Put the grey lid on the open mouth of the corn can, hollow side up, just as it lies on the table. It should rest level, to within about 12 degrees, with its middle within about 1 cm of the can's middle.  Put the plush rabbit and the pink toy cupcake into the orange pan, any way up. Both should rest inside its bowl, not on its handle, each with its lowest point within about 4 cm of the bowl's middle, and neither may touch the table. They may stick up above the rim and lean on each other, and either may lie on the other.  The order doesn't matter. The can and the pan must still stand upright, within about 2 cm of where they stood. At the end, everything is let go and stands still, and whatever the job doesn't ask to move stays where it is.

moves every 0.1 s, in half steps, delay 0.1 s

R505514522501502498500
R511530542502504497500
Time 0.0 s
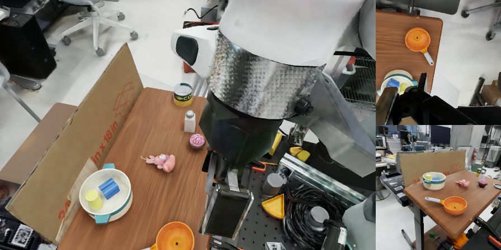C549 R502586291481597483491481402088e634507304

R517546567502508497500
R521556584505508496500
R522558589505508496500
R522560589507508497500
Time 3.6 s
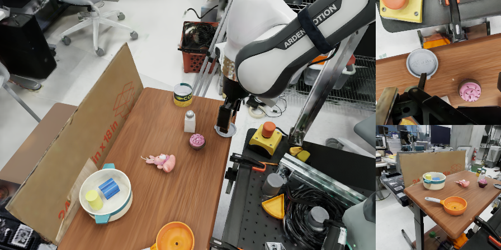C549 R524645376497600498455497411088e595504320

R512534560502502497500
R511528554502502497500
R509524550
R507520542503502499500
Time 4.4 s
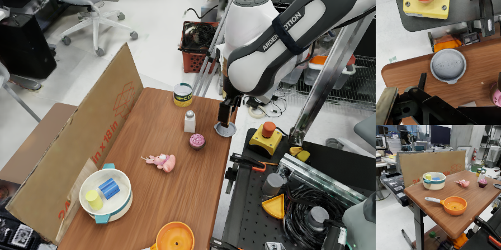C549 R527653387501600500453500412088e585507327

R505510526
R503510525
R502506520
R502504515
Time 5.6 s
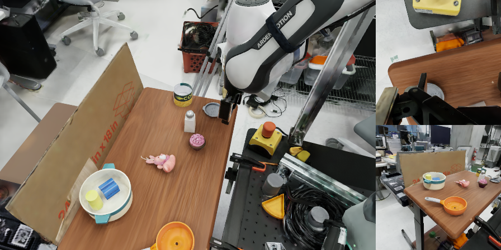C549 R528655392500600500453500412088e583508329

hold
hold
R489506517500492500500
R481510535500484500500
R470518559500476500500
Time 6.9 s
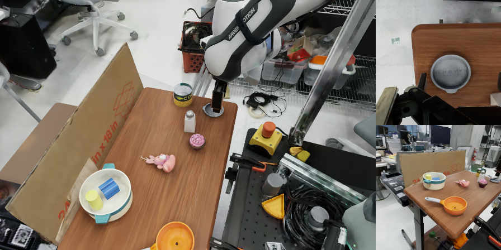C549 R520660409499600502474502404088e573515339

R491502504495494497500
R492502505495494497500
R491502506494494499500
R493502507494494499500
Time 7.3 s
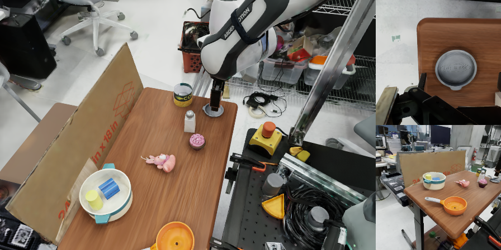C549 R519661411499600502477502403088e571517340

R494502501495496497500
R497502498
R498500492
R499500490
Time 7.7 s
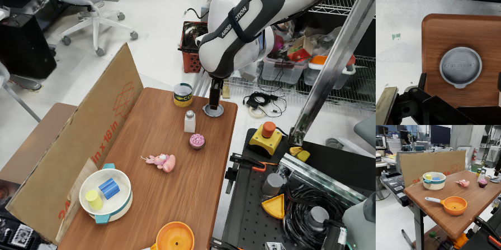C549 R518661413499600502478502402088e571518341

R499498490
R499498490
R500496493
R502498497
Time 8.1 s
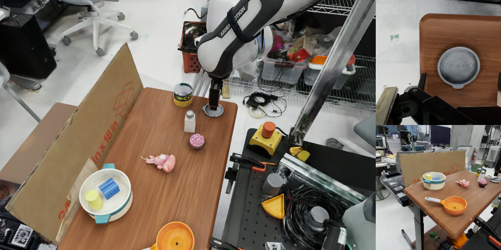C549 R518661412500600501479501402088e570518341

hold
hold
hold
hold
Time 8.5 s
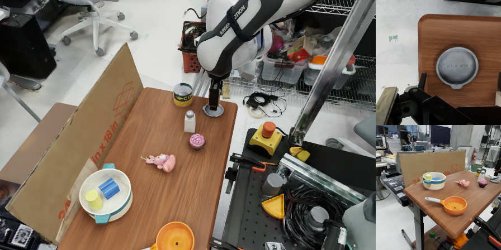C549 R518661412500600500479500402088e570518342

hold
hold
R500518500
R498540499
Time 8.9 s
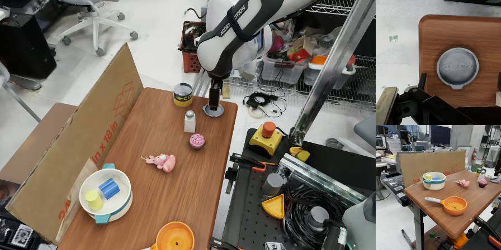C549 R518661412500600500479500402088e570518342

R500554500
R498562503
R493556507
R491546511
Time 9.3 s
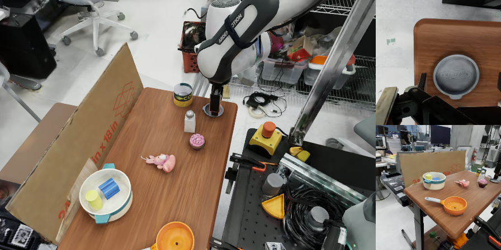C549 R519667410502600498479499402088e568520344

R488528511504502505500
R488516511503502507500
R489508510503502507500
R490504508503502507500
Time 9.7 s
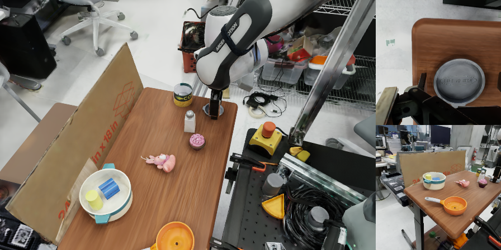C549 R519671411503600499479499402088e566523346

R490504508503502507500
R491504506504502505500
R495506504502500504460
R499506502502500501460
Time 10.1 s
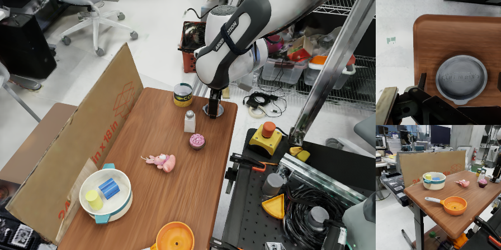C549 R518671412501600500479500402086e566523346

R500504500500500500460
R501502498500500500460
R500500500500500500460
R501500498500500500460
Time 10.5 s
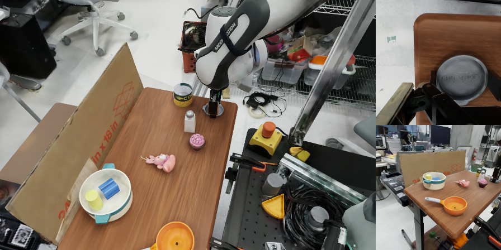C549 R518672412500600500479500402066e566523346

R501500498500500500460
hold
R501484498
R501468498
R501440498502504501490
R501414498502510504490
R492386502503520507490
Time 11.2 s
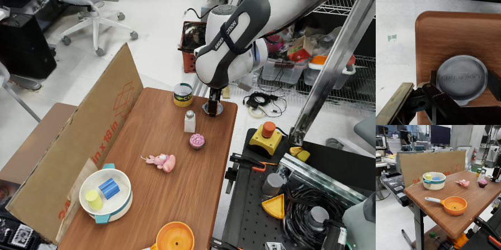C549 R517669413499600501478501402066e567522345

R487370499503530511490
R467388503503532511490
R451414507502534513490
R445442508499530509490
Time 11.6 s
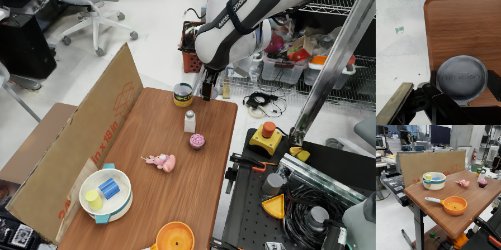C549 R511653417491599506465503406066e571517341

R433468520499530509490
R428482528500530507490
R429494534500528507490
R443502531500522504490
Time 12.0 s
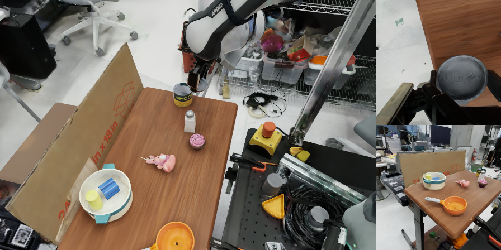C549 R502649419486599508454501411066e571517340

R452508529501520503490
R457508527501518503490
R459506524501516503490
R462504523502514504490
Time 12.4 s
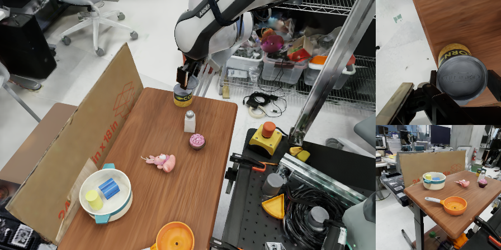C549 R496649423485598510447500415066e567520341

R468504520503512502490
R475502517502510501490
R480506513502508501490
R481508512500508500490
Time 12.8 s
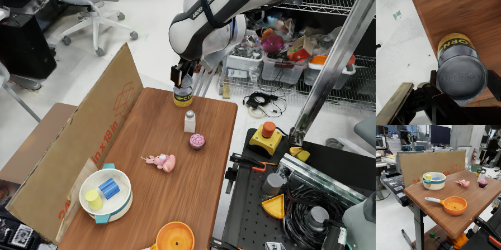C549 R492650425483598511444500417066e565522343

R483512513500508500490
R484512511500508500490
R486508508500506500490
R490504505
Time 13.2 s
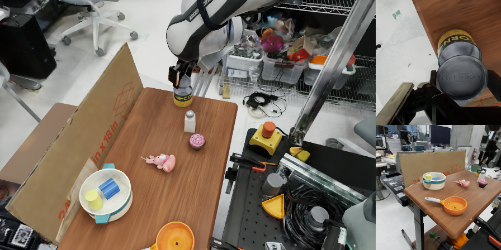C549 R490652426483598511442499418066e563523343

R491500504
R491498504
R492496502
R494498501
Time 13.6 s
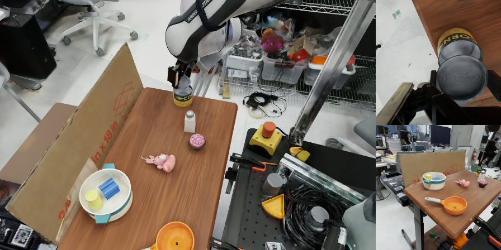C549 R490652426483598512442499419066e563524344

hold
hold
R503500502
R503500502
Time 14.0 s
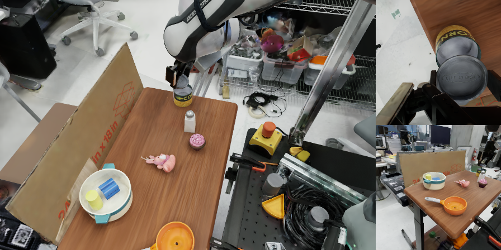C549 R489652426483598512441499419066e562524344

hold
hold
hold
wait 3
R503516499
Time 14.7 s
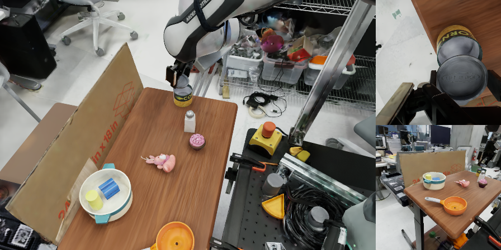C549 R489652427483598512441499420066e562524344

R503532499
R503538499
R500540500
R504524498
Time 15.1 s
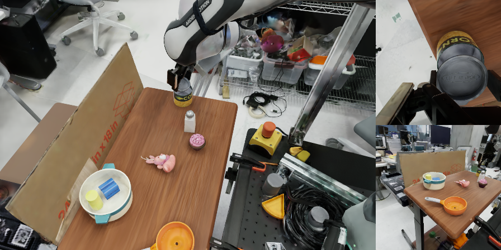C549 R490656426485598511441500420066e561525344

R509510494
R515500488504500505490
R522498480
R522498480
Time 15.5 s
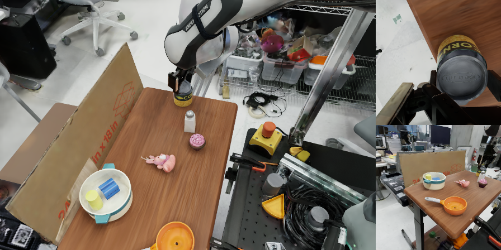C549 R490658426485598511441500420066e560526345

R522498480
R518498483
R517496484
R512496484
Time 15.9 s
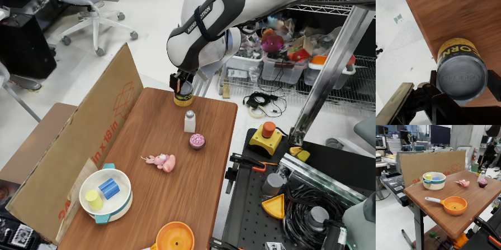C549 R492658425485598512440501420066e561525344

R508496486
R503494492499498502522
R498494499499498502522
R496494502499500502522
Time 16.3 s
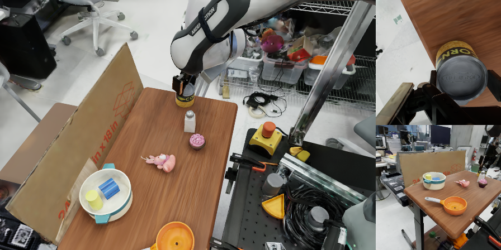C549 R494658423484598512441500420069e562524343

R497498505499500502515
R502482501500500500507
R505466496
R512448470498502496500
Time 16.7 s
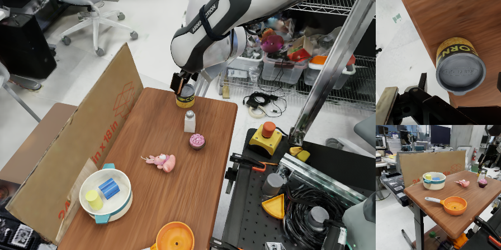C549 R493656423483598512441500420088e563523343

R520438444494506491500
R527446418491508488500
R530456403491510488500
R531468397492510486500
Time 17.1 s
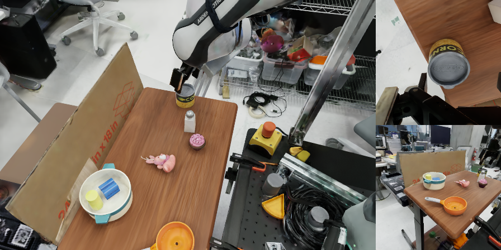C549 R494649417484598510440499420088e567518338

R534482396492510486500
R536488397492510486500
R535492399492512486500
R528492428494510487500
